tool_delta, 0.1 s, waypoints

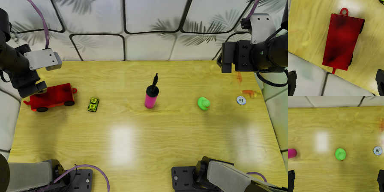R 265 388 276, -2 89 46, 100 0 4, 90. L -301 510 280, 0 98 19, 48 17 -86, 90. Camera 700, 5 91 40, 100 -5 0

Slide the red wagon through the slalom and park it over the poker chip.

L490503552487494515500
